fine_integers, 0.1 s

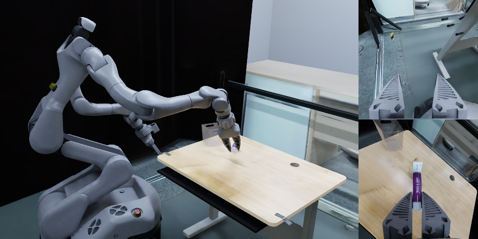R 614 -407 128, 41 24 -88, 81 -53 24, 30. L 445 224 -146, 52 -1 -86, 0 -100 1, 119. Base. Camera -290 -1815 883, 37 86 -34, 92 -40 0
61416,-40701,12825,-26379,-15147,-7764,3016,44475,22355,-14592,30142,114,8379,11878,0,0,0

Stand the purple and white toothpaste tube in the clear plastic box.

62361,-37265,14618,-25112,-18412,-7038,2536,44458,22356,-14591,30139,114,8389,11878,-21,20,7
